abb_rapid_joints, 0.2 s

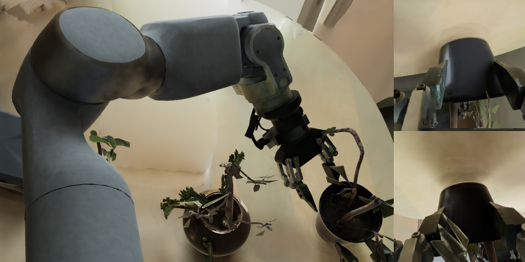R joints 69 -47 -165 139 -149 15 -32, 305 -172 50, 82 16 -56, -17 98 3, 51. L joints 157 84 -93 -58 132 31 -67, 388 -140 55, -55 -50 -66, 55 -82 16, 52. Camera -7 206 845, 55 -14 -82, -8 -99 12
T_ROB_R: MoveAbsJ [68.5,-47.1,-165.3,139.0,-149.0,14.9,-31.7], vmax, fine, tool0;
T_ROB_R: g_MoveTo 51.0;
T_ROB_L: MoveAbsJ [156.9,84.5,-93.1,-57.5,132.2,30.7,-67.3], vmax, fine, tool0;
T_ROB_L: g_MoveTo 52.0;

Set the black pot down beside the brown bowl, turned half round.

T_ROB_R: MoveAbsJ [68.2,-51.1,-163.6,138.5,-151.7,15.4,-28.4], vmax, fine, tool0;
T_ROB_R: g_MoveTo 49.9;
T_ROB_L: MoveAbsJ [157.8,85.3,-93.2,-57.5,132.6,31.6,-67.3], vmax, fine, tool0;
T_ROB_L: g_MoveTo 50.4;
